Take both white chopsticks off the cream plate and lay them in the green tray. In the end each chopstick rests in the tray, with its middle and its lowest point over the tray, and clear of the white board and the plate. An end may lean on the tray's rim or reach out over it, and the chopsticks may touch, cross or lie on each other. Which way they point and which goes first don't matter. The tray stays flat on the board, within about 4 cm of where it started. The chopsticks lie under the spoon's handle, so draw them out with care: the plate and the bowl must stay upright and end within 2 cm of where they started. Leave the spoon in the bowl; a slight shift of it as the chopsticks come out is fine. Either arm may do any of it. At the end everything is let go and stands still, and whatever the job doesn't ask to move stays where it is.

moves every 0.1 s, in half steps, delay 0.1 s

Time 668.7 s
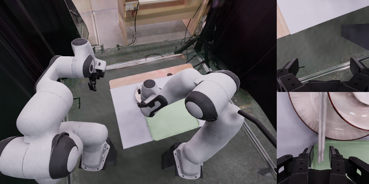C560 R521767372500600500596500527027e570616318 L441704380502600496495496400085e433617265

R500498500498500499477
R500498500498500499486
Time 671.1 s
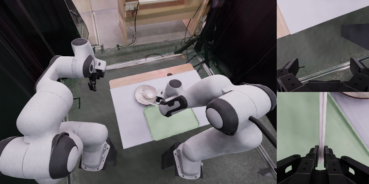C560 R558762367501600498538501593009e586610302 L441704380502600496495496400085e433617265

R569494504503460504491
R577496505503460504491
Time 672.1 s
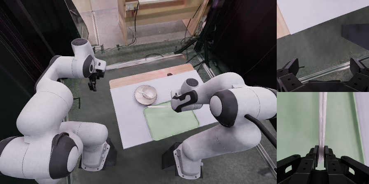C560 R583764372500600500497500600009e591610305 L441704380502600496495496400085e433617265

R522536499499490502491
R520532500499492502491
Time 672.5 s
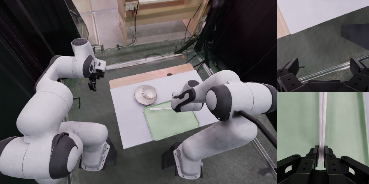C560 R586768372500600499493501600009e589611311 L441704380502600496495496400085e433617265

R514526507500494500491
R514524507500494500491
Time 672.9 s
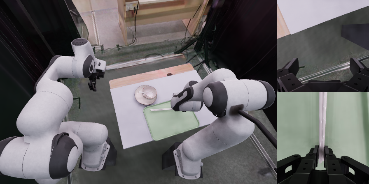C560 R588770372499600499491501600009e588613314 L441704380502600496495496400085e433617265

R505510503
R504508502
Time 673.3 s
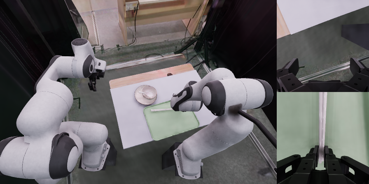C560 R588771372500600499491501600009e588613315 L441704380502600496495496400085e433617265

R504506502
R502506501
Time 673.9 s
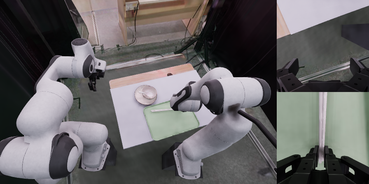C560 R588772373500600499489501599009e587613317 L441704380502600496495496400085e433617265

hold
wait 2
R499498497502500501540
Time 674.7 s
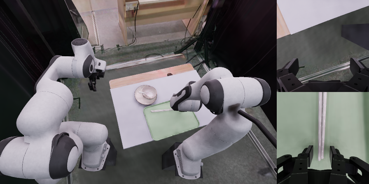C560 R589772373500600500488500599034e587613316 L441704380502600496495496400085e433617265

R507370494499504502540
R518336495501504503538
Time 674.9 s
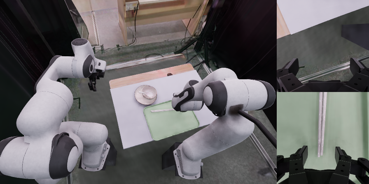C560 R589770373501600499487501599047e589613314 L441704380502600496495496400085e433617265

R529316496503506504530
R525360490504506502521
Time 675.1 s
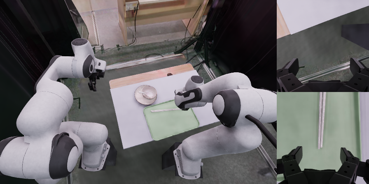C560 R590758375500600498487502599068e594610299 L441704380502600496495496400085e433617265

R517410483504506500512
R508460479
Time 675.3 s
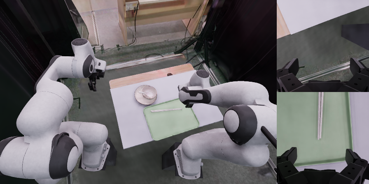C560 R592748376499600499487501599082e598609288 L441704380502600496495496400085e433617265

R503492475
R503506475496504498500
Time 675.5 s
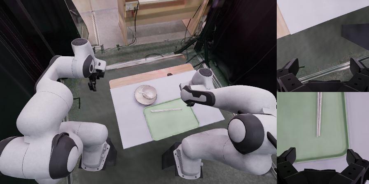C560 R592743376499600502487498599085e600610281 L441704380502600496495496400085e433617265

R504506478495504497500
R503502484
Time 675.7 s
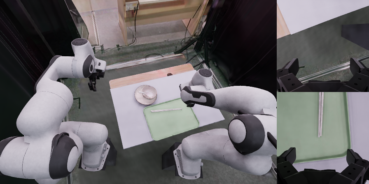C560 R593743375499600501488499599085e600610281 L441704380502600496495496400085e433617265

R500498491
R496494498
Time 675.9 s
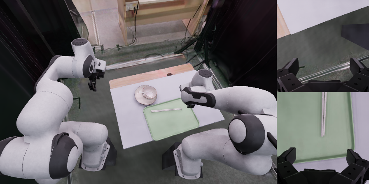C560 R593744373500600499489501599085e600610281 L441704380502600496495496400085e433617265

R494494499
R493496501
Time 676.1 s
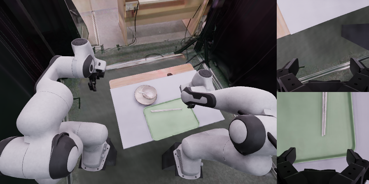C560 R594744373500600499489501599085e600610280 L441704380502600496495496400085e433617265

R496498500
hold
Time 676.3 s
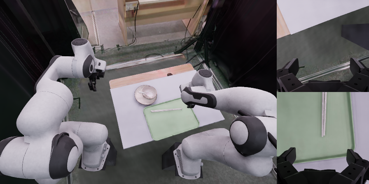C560 R593743373500600499489501599085e601611279 L441704380502600496495496400085e433617265

hold
hold
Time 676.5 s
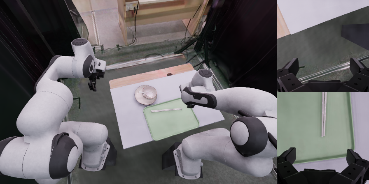C560 R593743373500600499489500599085e601611279 L441704380502600496495496400085e433617265

hold
hold
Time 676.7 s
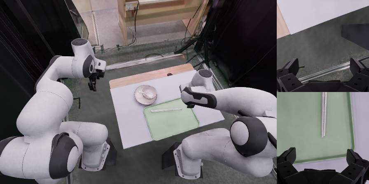C560 R593743373500600499489501599085e601611279 L441704380502600496495496400085e433617265

hold
hold
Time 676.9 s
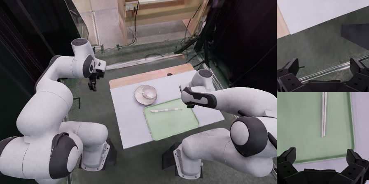C560 R593743373500600499489501599085e601611279 L441704380502600496495496400085e433617265

hold
hold
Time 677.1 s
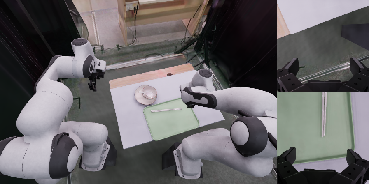C560 R593743373500600499489501599085e601611279 L441704380502600496495496400085e433617265

hold
hold
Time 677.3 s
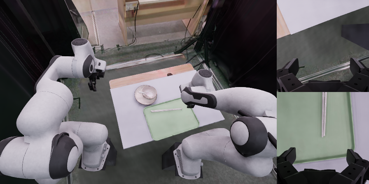C560 R593743373500600499489501599085e601611279 L441704380502600496495496400085e433617265

hold
hold
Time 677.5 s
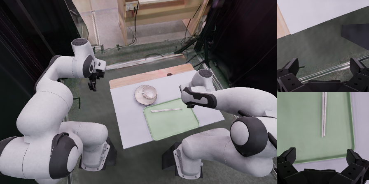C560 R593743373500600499489501599085e601611279 L441704380502600496495496400085e433617265

done
